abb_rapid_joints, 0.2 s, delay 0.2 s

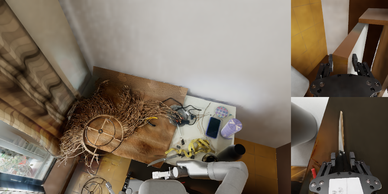R joints 53 39 -118 -100 31 29 8, 201 -63 -117, -3 37 -93, 100 10 1, 29. L joints 37 11 10 -69 -89 4 -35, 216 181 -146, 87 -26 -41, 40 -12 91, 39. Camera 53 44 1311, 49 1 -87, 0 -100 -1
T_ROB_R: MoveAbsJ [53.2,38.8,-118.0,-99.6,31.2,29.2,8.4], vmax, fine, tool0;
T_ROB_R: g_MoveTo 29.2;
T_ROB_L: MoveAbsJ [36.8,11.3,10.3,-69.5,-89.1,3.9,-35.0], vmax, fine, tool0;
T_ROB_L: g_MoveTo 38.8;

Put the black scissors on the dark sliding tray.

T_ROB_R: MoveAbsJ [52.9,38.4,-118.1,-99.6,31.2,29.2,8.4], vmax, fine, tool0;
T_ROB_R: g_MoveTo 0.0;
T_ROB_L: g_MoveTo 0.0;
